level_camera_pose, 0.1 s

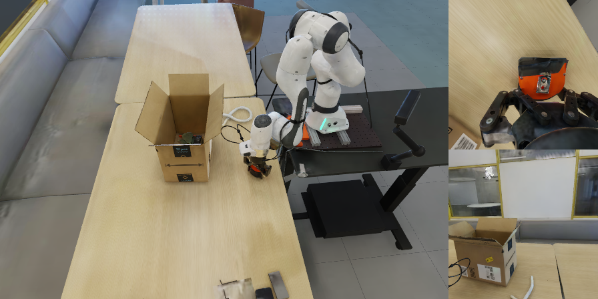R 149 1094 828, 0 100 1, 77 0 -64, 72. Camera 1104, 0 74 67, 100 0 0
R537774457500600501577500436072

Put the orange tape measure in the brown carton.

R537771457500600500577500437032
